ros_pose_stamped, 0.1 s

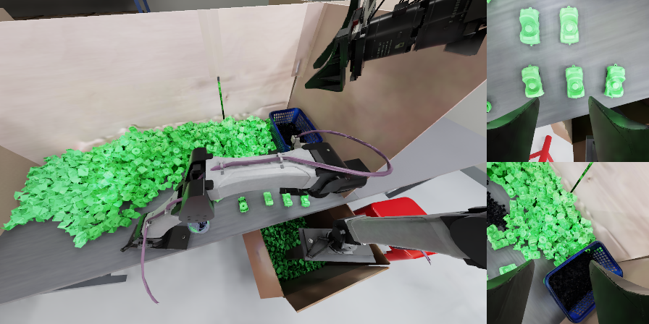R 285 -153 443, 53 76 -38, 84 -40 37, 60. L 157 -153 129, 61 1 -79, 0 -100 -1, 55. Camera -75 -1 569, 61 3 -79, 3 -100 -2
right_pose: {position: {x: 0.2850, y: -0.1526, z: 0.4429}, orientation: {x: -0.642, y: -0.525, z: -0.537, w: 0.152}}
right_gripper: {position: 0.0602}
left_pose: {position: {x: 0.1571, y: -0.1528, z: 0.1294}, orientation: {x: -0.946, y: 0.002, z: -0.323, w: 0.005}}
left_gripper: {position: 0.0552}

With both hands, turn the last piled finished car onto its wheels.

right_pose: {position: {x: 0.2850, y: -0.1527, z: 0.4426}, orientation: {x: -0.643, y: -0.525, z: -0.537, w: 0.152}}
right_gripper: {position: 0.0607}
left_pose: {position: {x: 0.1582, y: -0.1546, z: 0.1301}, orientation: {x: -0.946, y: 0.004, z: -0.323, w: 0.007}}
left_gripper: {position: 0.0561}
